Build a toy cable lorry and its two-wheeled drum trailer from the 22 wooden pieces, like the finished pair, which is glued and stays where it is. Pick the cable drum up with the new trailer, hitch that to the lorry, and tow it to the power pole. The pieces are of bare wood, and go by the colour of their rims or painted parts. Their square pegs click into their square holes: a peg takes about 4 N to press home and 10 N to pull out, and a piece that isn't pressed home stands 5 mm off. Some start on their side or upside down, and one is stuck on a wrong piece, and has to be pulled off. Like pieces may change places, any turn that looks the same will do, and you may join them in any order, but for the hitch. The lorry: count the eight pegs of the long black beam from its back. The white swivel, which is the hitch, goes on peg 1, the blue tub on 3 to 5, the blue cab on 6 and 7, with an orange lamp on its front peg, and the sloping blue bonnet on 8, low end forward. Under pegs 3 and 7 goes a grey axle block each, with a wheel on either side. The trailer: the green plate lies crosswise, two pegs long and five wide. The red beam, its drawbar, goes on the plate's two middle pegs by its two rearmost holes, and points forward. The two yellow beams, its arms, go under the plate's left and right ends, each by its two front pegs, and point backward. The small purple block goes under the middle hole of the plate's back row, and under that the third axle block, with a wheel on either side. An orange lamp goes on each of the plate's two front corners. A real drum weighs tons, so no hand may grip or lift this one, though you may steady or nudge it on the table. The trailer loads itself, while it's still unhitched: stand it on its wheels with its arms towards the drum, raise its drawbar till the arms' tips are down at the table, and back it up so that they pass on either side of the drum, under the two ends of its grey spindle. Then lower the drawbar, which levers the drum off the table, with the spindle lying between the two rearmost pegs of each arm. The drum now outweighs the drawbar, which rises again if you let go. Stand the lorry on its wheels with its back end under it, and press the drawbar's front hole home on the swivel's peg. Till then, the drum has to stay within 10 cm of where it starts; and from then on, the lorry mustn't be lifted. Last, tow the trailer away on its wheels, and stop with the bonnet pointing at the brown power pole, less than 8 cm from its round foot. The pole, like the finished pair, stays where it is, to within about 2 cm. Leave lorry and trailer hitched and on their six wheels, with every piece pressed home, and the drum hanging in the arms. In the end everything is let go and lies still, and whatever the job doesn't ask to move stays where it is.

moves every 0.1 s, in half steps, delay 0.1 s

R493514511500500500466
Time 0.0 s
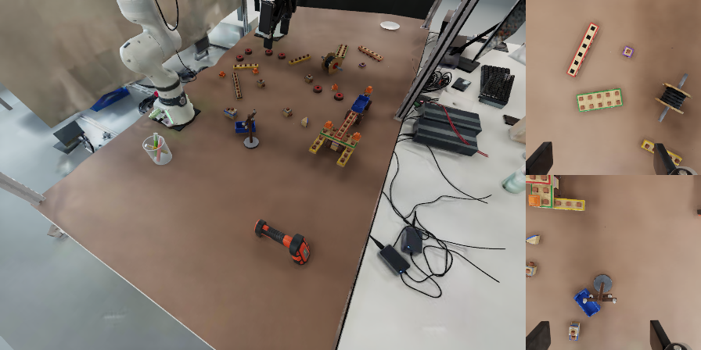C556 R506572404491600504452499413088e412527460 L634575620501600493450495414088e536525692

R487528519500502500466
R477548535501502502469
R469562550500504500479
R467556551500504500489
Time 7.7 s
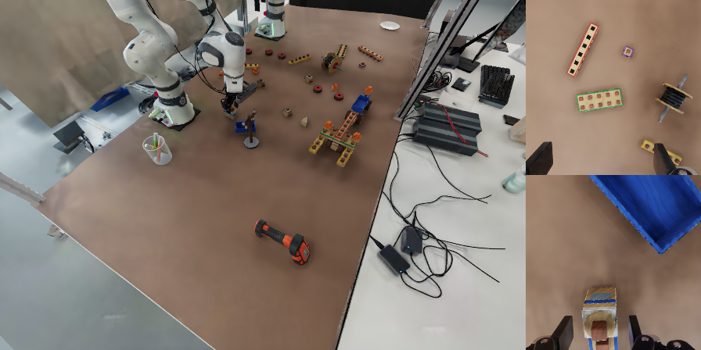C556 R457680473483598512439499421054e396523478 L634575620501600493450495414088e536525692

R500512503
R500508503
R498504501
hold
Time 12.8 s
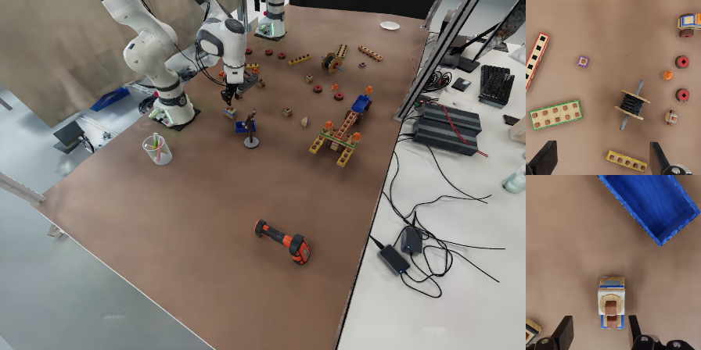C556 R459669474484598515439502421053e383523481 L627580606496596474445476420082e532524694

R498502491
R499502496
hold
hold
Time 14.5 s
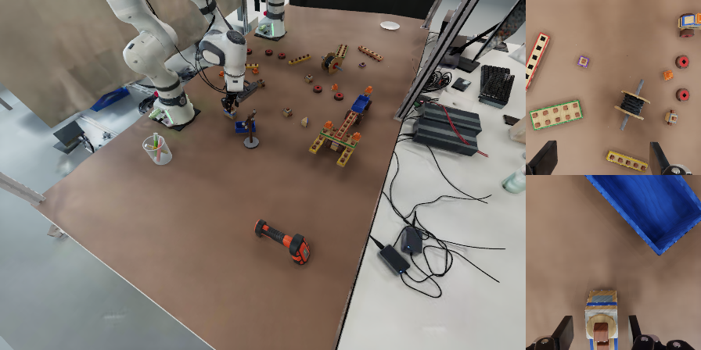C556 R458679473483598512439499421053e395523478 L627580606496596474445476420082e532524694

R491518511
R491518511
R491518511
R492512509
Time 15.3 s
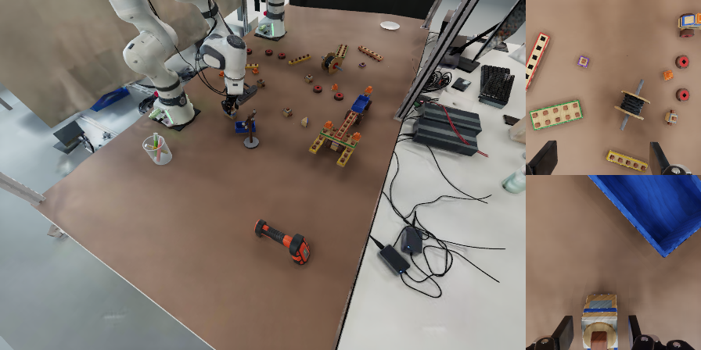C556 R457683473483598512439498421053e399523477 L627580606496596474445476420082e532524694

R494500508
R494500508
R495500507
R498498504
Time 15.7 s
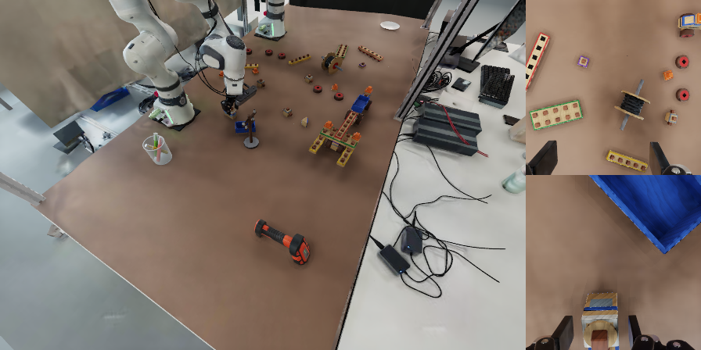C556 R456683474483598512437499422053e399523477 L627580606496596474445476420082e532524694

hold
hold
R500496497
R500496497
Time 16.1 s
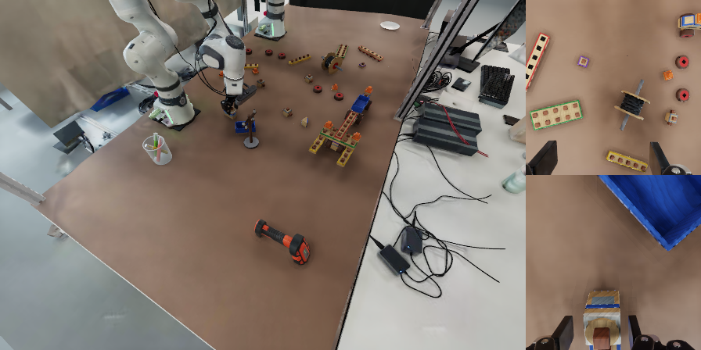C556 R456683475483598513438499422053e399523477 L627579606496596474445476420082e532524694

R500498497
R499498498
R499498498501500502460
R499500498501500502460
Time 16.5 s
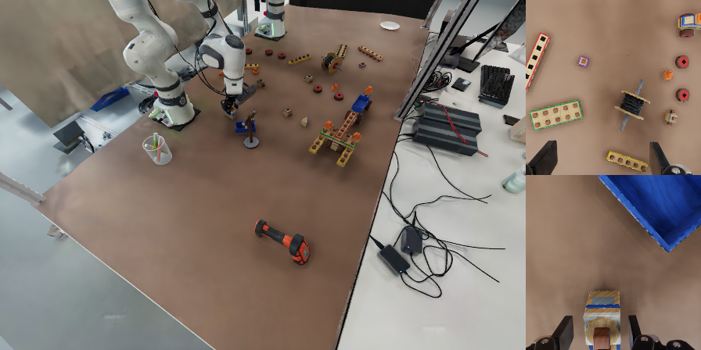C556 R456683474483598512438500421052e399523477 L627579606496596474445476420082e532524694

R499500498501500502460
R498500501501500502460
R498500501501500502469
R498500501501500502469
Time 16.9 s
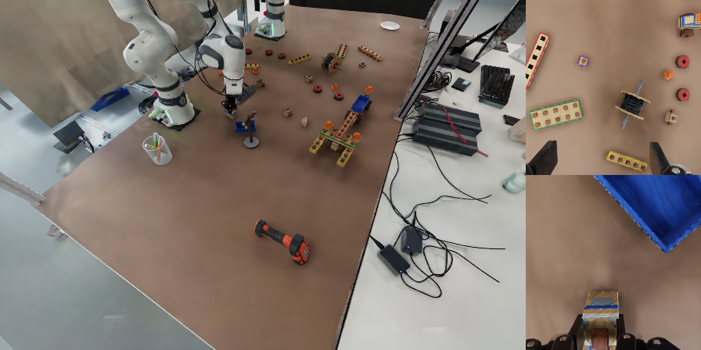C556 R456683474484598513438500421031e398523477 L627580606496596474445476420082e532524694

R498500501501500502469
hold
hold
hold
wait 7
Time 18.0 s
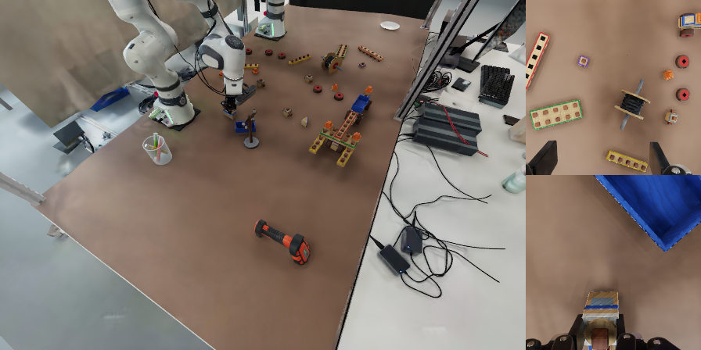C556 R456683474483598513438500421031e398523477 L626580606496596474445476420082e532524694

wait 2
R501484502 L493504488494502499500
R501466502 L482510476490504501500
R508438501503500497490 L470520455480508501500
R514412498506500495490 L459526435470512502500
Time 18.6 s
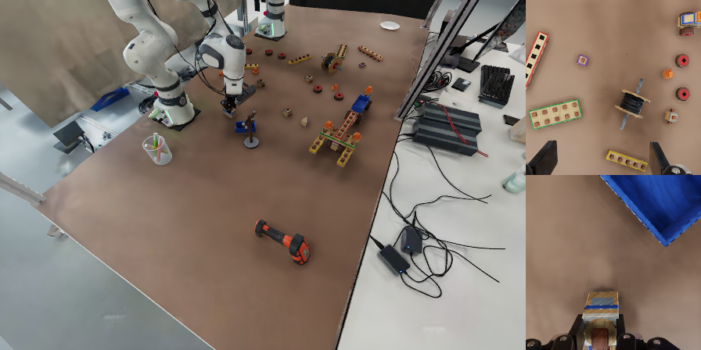C556 R455680475481597514438500421031e395523478 L625581605495596473445475421082e531524695

R516416497505500493490 L463524440470512502500
R520408496509502492490 L460526440467514501500
R519406497512502493490 L457526437466516500500
R522400498516502492490 L453526428463516500500
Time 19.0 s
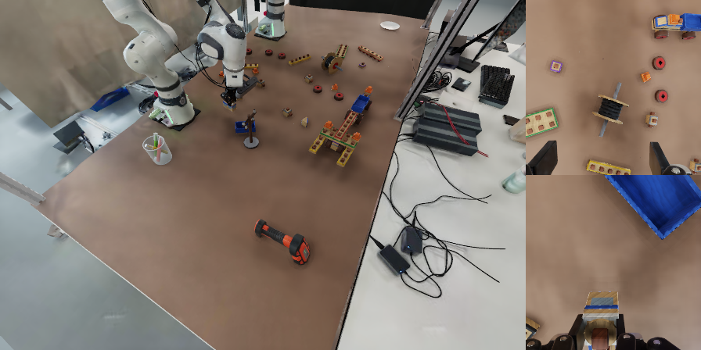C556 R458668476482596520438505421031e384523481 L619585596492592461441464428082e529523696

R517426496512502493490 L465520446470512499500
R522424495512502493490 L464520444470512499500
R523424496515502496490 L463520440469512497500
R527412498519504495490 L457522429463512497500
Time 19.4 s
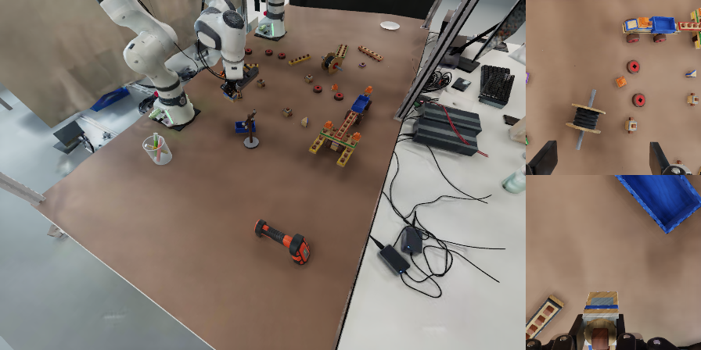C556 R460658476484595527438512422031e376524482 L614589589489587451438456435082e527523696

R525432495515504496490 L468518446472510497500
R540436495516504494490 L464520444471510496500
R553440498522504495490 L464520439466510494500
R561440498525506495490 L461522431464510494500
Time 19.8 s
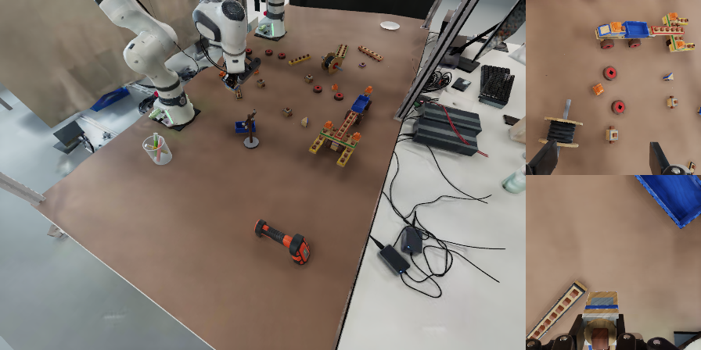C556 R464647478487592537438522424031e373525481 L608592580486579441435448445082e526523696

R580454499530506496490 L454528426462510495500
R592472498531504497490 L453530425461510494500
R597488497531504500490 L460528427462510492500
R604502499533504501490 L464532426462508492500
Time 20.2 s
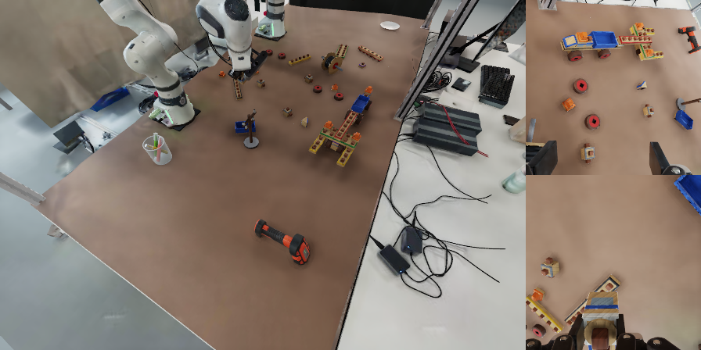C556 R473638480492586551438536430031e378524478 L599596570482568429432440459082e525523696

R608512501533502501490 L467534423462508492500
R609516500533502501490 L469534422462506492500
R611518501533502501490 L469536419464506491500
R612518500533502501490 L469538416464504491500
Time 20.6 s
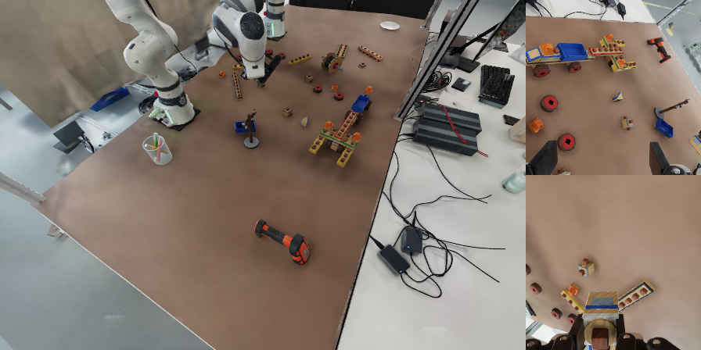C556 R489636483495574568439551440031e395523471 L590601559479553418429434476082e527524692

R611518499531504500490 L470536418464504491500
R611518499531504500490 L470538418464502491500
R611518499531502500490 L472538417463502490500
R608518498531502500490 L472536417463502490500
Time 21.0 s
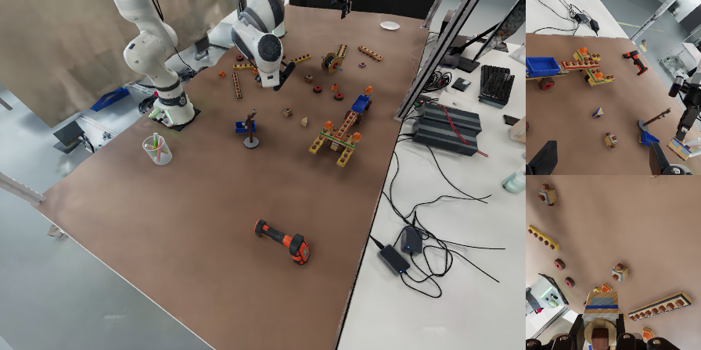C556 R502635485498562578439561449031e410526466 L584605550477540411427433489082e530525687

R610516497531502500490 L471534415463502490500
R611514496533504501490 L469530413461502491500
R609512493533504501490 L472526411460502492500
R607506491533504501490 L474526407460500492500
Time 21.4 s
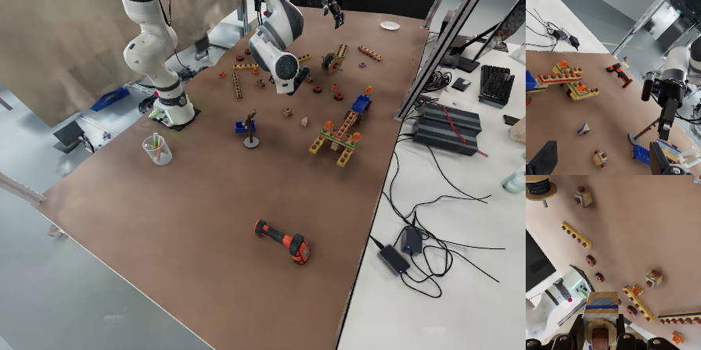C556 R516634488500548588441571461031e425532462 L576611541477526406424435501082e534527680

R606504492534502500490 L477526404460498492500
R605500495534502500490 L479528406460498492500
R607496497534502500490 L483524405462498492500
R607492497533502501490 L487522407465496493500
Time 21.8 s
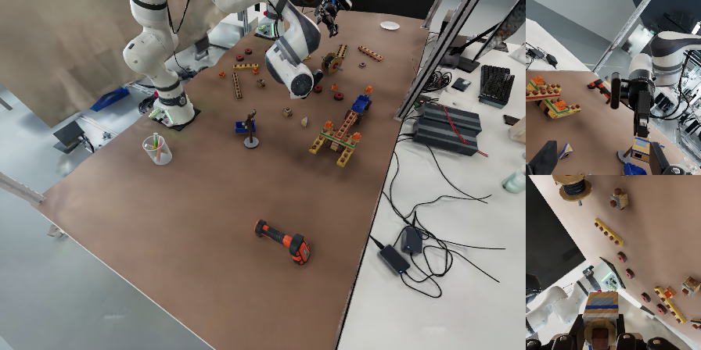C556 R532631490502530595443579477031e438542456 L567616529475508404422439515082e540532671

R607490497533502501490 L491518406466494494500
R579498491524502504490 L502510425473494496500
R579496491524504506490 L507504427482494497500
R576494491525504508490 L515498430486492499500
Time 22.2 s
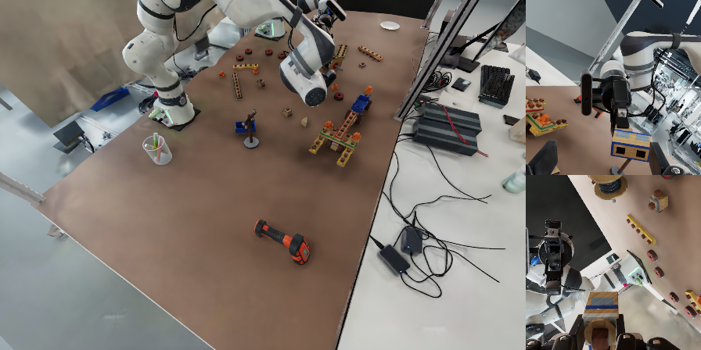C556 R544627491503516599447584488031e447551452 L562620520474499403421443522082e544538663

R577488493526504509490 L516490429489492499500
R562498490519502510490 L517492442492492499500
R555502488517502512490 L517496449494492499500
R549502487515502511490 L522500455494492499500
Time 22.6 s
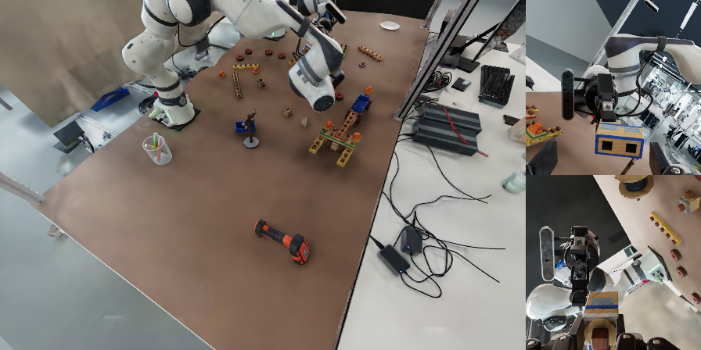C556 R551624493504506600448585496031e451557450 L561618515473496404421444524082e545540660

R547500487515502511490 L522502458496492498500
R544502487512502511490 L524502460497490500500
R538504486512502511490 L523504462497490500500
R528510484507502512490 L523504468499490498500
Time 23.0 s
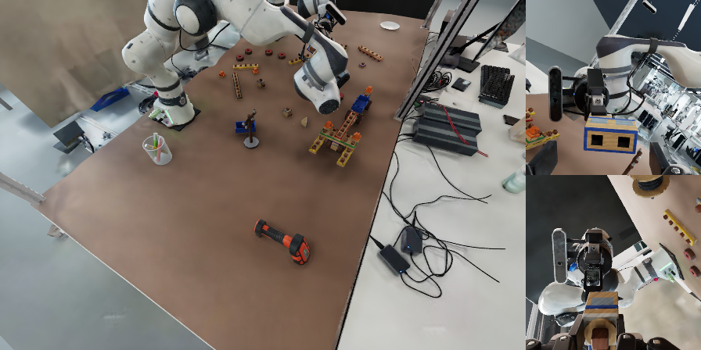C556 R557622493504500600449586502031e454562448 L560618512473495404421444525082e546542658

R526510484507502512490 L524504472499490498500
R526508484509502514490 L526504475499490498500
R527506485509504514490 L526502478499490498500
R530506486509504514490 L526504478497490500500
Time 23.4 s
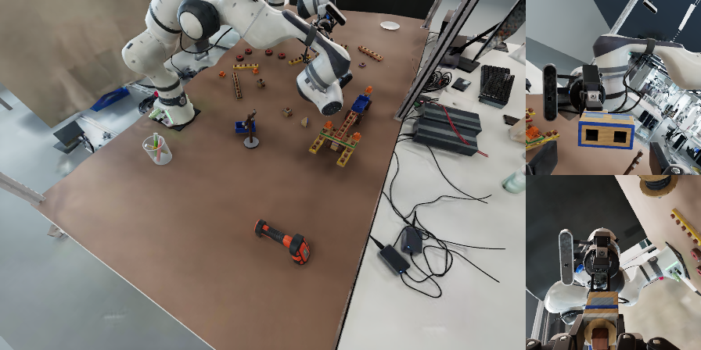C556 R559621493503497600449586504031e456565447 L560618511474495404421444524082e546542657

R524510485507502512490 L520504481497492500500
R518512485505502512490 L514504486
R516514484503502513490 L509502492
R513514484503502513490 L506500498
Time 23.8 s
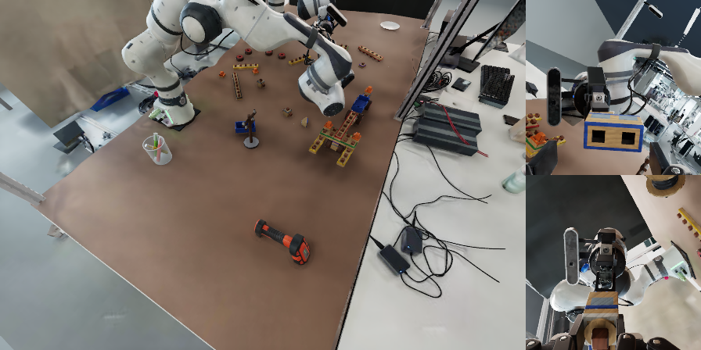C556 R561620494504495600449586506031e457567447 L563619508477494403420444522082e547544656

R510514484503502513490 L504496502
R510514484503502513490 L501496504
R508516485502502512490 L499496506
R507514489499502508490 L498498504
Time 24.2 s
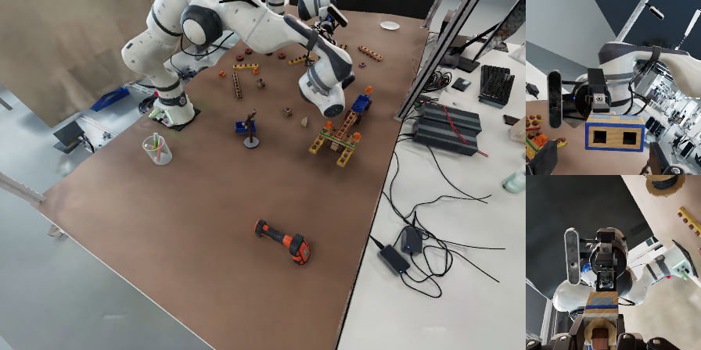C556 R562620493504493600447584508031e457568446 L564619508478494403420444522082e547544655

R505510496 L497498505
R503504503 L497498505
R499502506 L497498505
R499502506 L498498504
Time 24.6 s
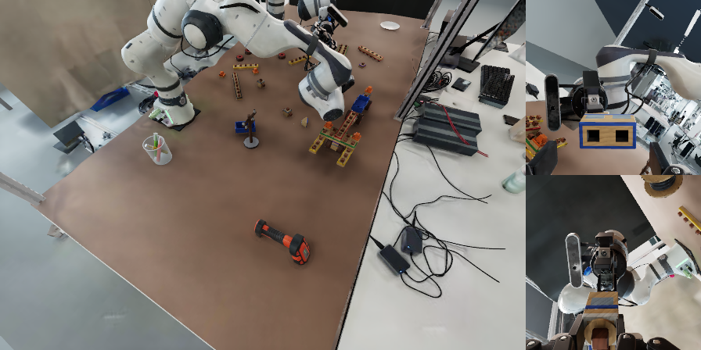C556 R562621491505492600444583509031e457570445 L563619508478494403420444522082e547544655

R500504503 L498498504
R500504503 L498498504
R500504503 L498498504
L498498504
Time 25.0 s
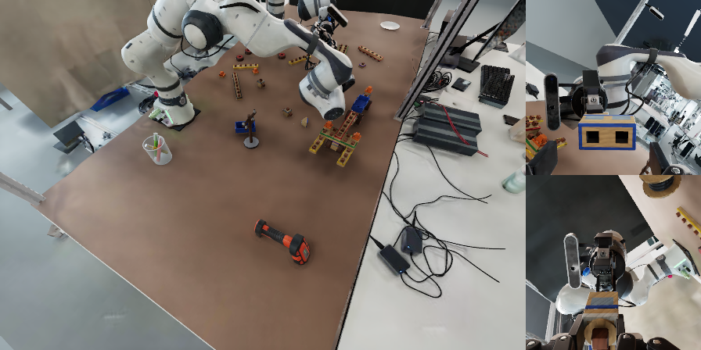C556 R562622491505493600444583508031e457570445 L563619508478494403420444522082e547544655

L498498504
R497500503 L498498504
R497498503 L498500504
R497498503 L498500504
hold
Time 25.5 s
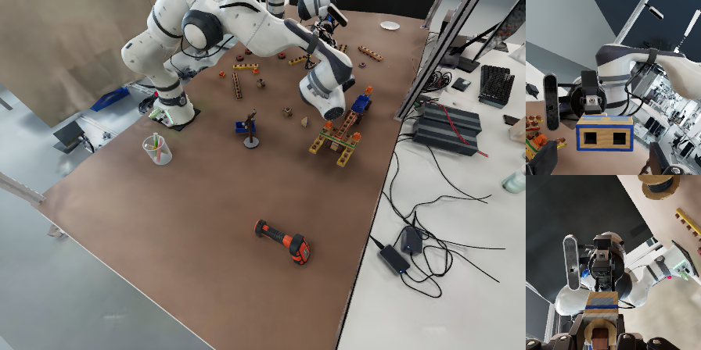C556 R563622491505494600445583508031e457570445 L563618508478494403420444522082e547544656

hold
R497502500
R496504498
R496504498
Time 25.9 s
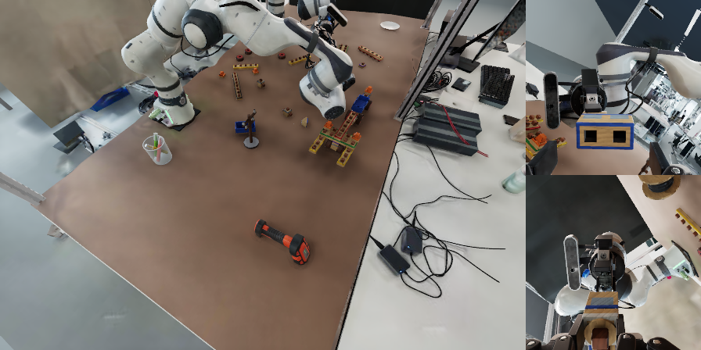C556 R563621492505494600445583507031e457569445 L563618508478494403420444522082e547544656

hold
hold
hold
hold
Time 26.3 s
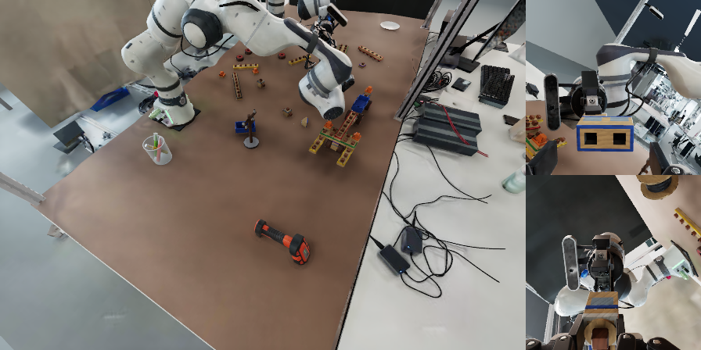C556 R562622492505494600444583507031e457569445 L563618508478494403420444522082e547544656

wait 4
L495502488503498500500
L491504476504494499500
L488504463504492499500
L485500450504492499500
L487498453503494500500
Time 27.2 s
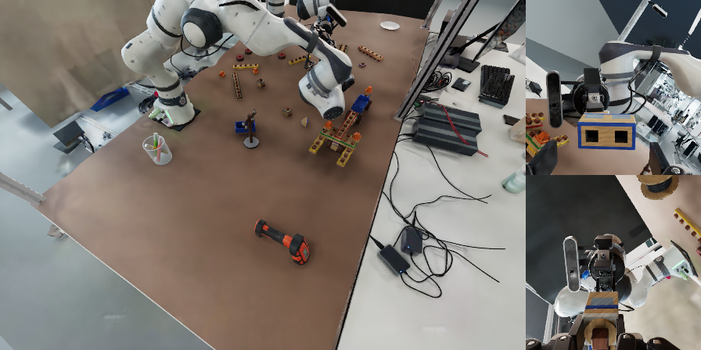C556 R562622492505495600444583507031e457569445 L562619507479496402419444520082e546544656

L493500451
L500504453
L503508451
L504512455
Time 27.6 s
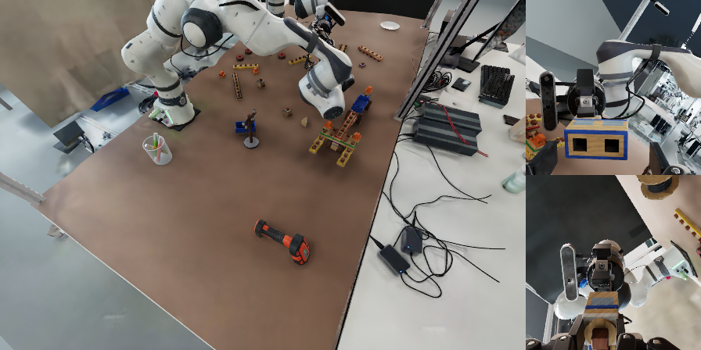C556 R562622492505495600445583507031e457569445 L560617504480497402419445518082e545544654

L503512456
L503512456
L503510456
L502508459
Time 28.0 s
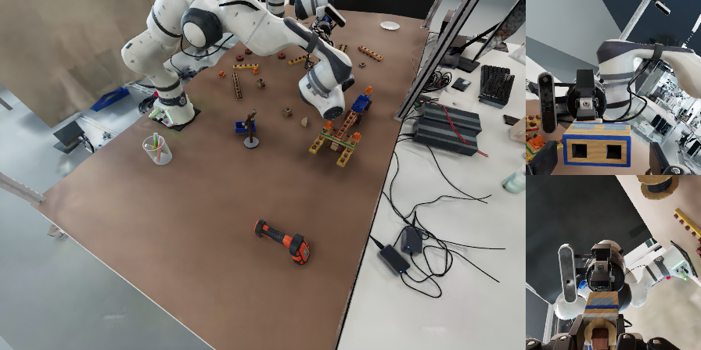C556 R562622492505495600445583507031e457569445 L560618501480497402419445518082e545546653

L503508463
L503510466
L503510469
L503510472
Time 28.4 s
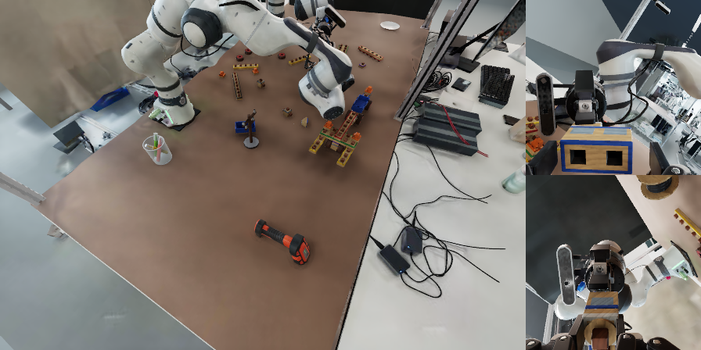C556 R562622492505495600445583507031e457569445 L560618499480497402419445518082e545547651

L502510475
L502508475
L504508476
L503508479
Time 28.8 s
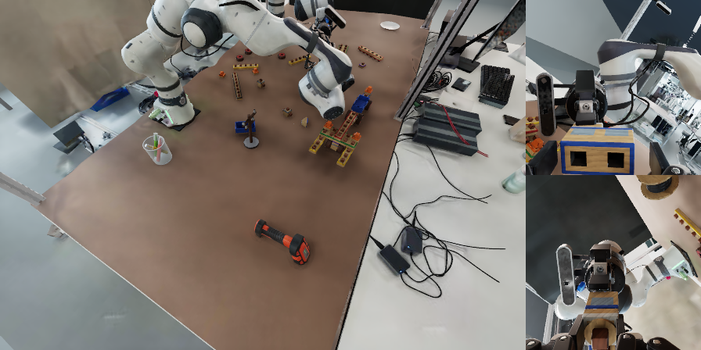C556 R562622492505495600445583507031e457569445 L560618498480497402419444518082e545548651

L503508485
L502504490
hold
hold
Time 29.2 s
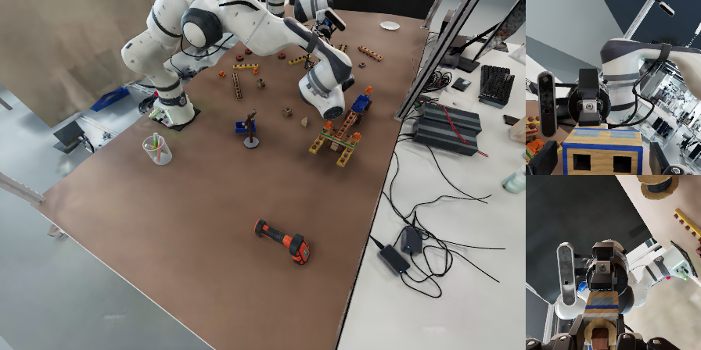C556 R562622492505495600445583507031e457569445 L560619495481497402419443517082e546550649

L500496503
L498498504
L498498504
L499498506
L499498506
L499498506
L499498506
L499498506
L499498506
L499498506
L499498506
L499498506
L499500506
L499500506
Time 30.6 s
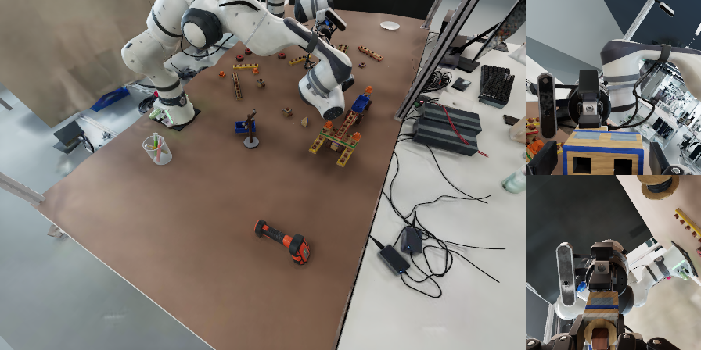C556 R562622492505494600445583508031e457569445 L560619495481497402419444517082e546550649

L498500504
hold
hold
hold
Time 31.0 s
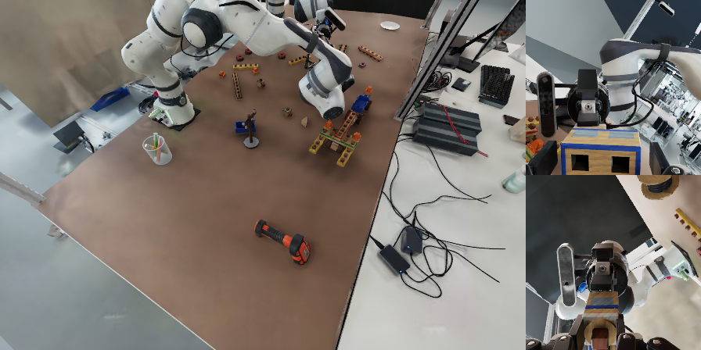C556 R562622492505494600445583508031e457569445 L560619495481497402419444517082e546549649

L502500499500500500460
L502500499500500500460
L502500499500500500460
L502500499500500500460
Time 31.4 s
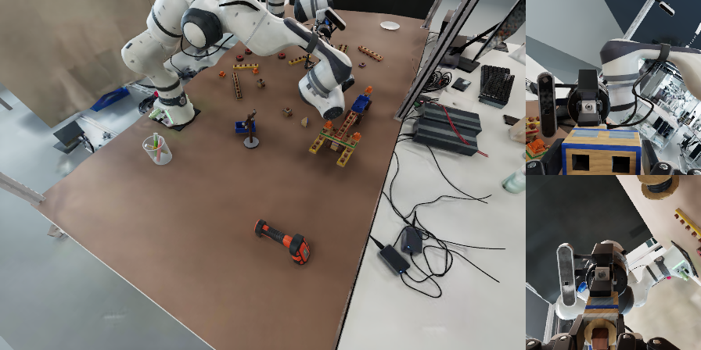C556 R562622492505494600445583508031e457569445 L560619495481497402419444517064e546549649

L499500498499500498460
L499500498499500498460
L499500498500500500460
hold
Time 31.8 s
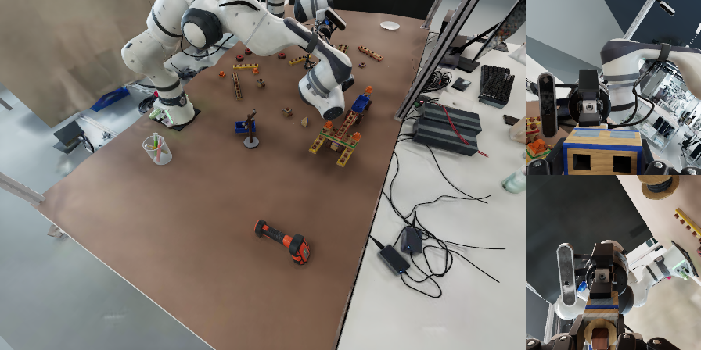C556 R562622492505494600445583508031e457569445 L560619495481497402419444517064e546549649

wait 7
R498498491 L502500509
R497498481 L504500517
R497498481 L504500517
R497498474 L505500525
R494498468 L504500530
R495498463 L507500536
R494498461 L508502535
R496500454 L509502539
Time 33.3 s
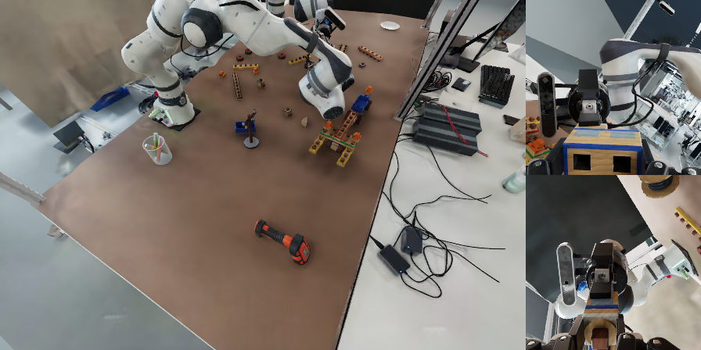C556 R562622492504494600445583508031e457569445 L560619496481497402419444517064e545549650

R495500447 L512504542
R495500441 L513504547
R495500444 L512502542
R495496465 L504496530
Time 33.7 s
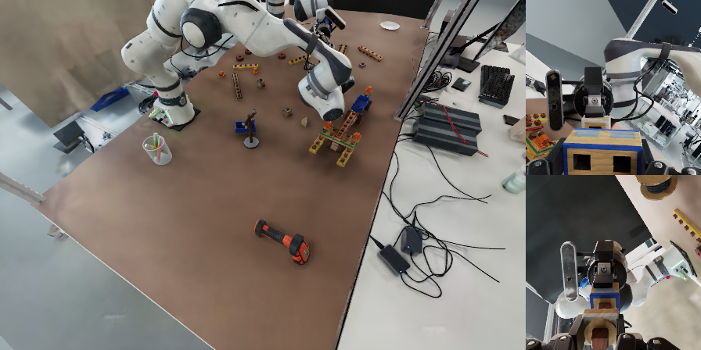C556 R562622488506495600445583508031e457569445 L561620499482499402419444515064e545547651

R496500485 L500490518
R496502495 L497490513494502499490
R496502498 L498490510494502499490
R496502498 L499490508494502499490
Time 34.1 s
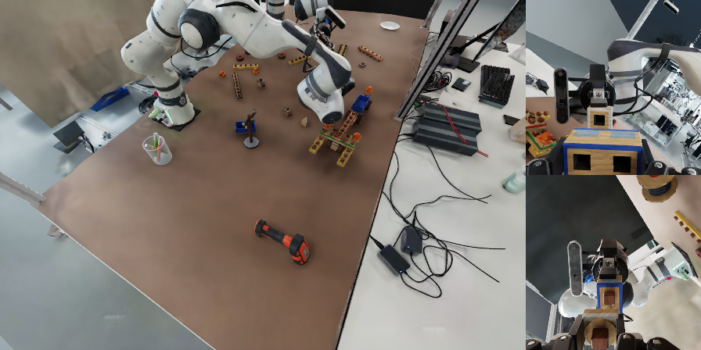C556 R561621485507494600445583508031e456569443 L561620501482499402419443515064e545546652

L502494509
L504496507
L501498504
hold
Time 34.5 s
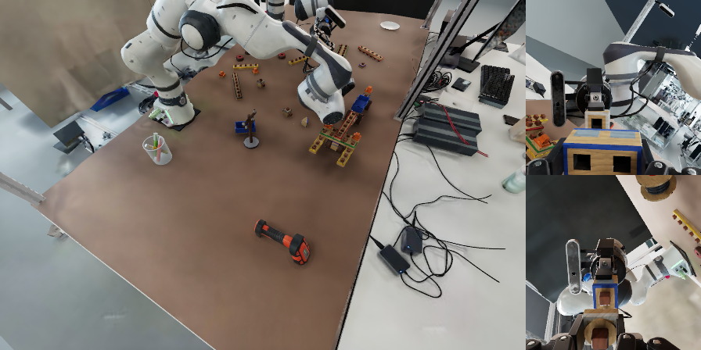C556 R561622485505494600445583508031e456570443 L561619502482497402419444517064e545546653

R500496497
R499496496
R500496497
hold
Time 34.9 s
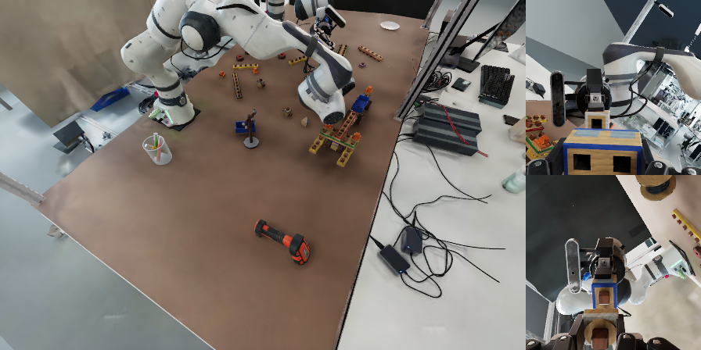C556 R561622485505494600445583507031e456570443 L561619502482497402419444517064e545545653

hold
hold
hold
hold
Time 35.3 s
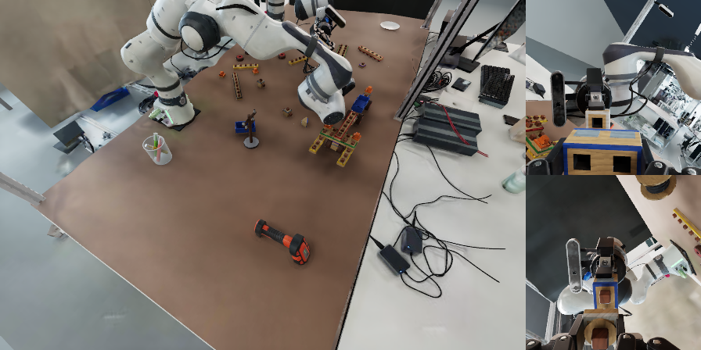C556 R561621485505494600445583508031e456570442 L561619502482497402419444517064e545545653

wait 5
R495504488499500498490
R491506476496500495490
R478514480488500486490
R466520487482502476490
R452526501473500465490
R439530514467500457490
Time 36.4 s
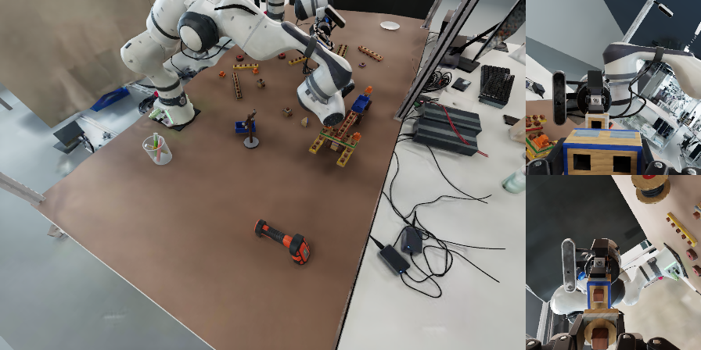C556 R559624482504498600449586504031e455569442 L561619502482497402419444517064e545545653

R433532522462500454490
R427534527459502454490
R423536530456500453490
R421538530456498453490
